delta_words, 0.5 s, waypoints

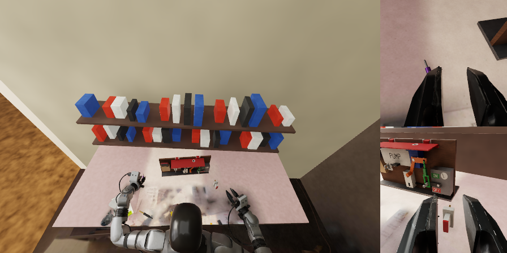R 255 860 314, -48 4 88, 88 2 48, 23. L -289 939 425, 21 54 81, 98 -10 -18, 24. Camera 1021, 2 72 70, 100 -3 0

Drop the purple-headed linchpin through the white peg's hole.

R right 38 up 22 near 22 ccw 1 open 1 L left 7 down 9 away 9 tipnear 8 ccw 6 tipleft 2 close 1
